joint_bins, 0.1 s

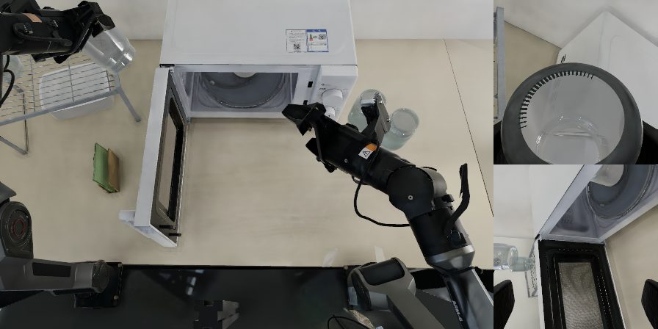R joints 14 50 -47 41 38 29, 244 -137 323, 65 59 -47, -18 -48 -86, 99. L joints 3 90 -98 -22 62 -14, 424 253 367, 66 -28 -70, 17 -85 50, 75. Camera -47 -48 866, 38 2 -93, 1 -100 -2

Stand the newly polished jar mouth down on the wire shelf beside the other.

120 132 125 130 136 117 255 131 130 128 130 125 132 87
